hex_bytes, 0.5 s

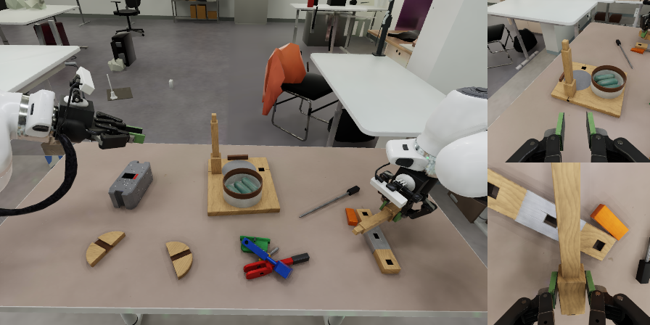R 399 514 475, -6 99 8, -54 -10 84, 33. L -245 343 548, 79 43 43, 47 0 -88, 31. Camera 563, 2 61 79, 100 -3 0

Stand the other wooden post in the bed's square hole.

7FD81276C800800800FFD8008008008008008009D2
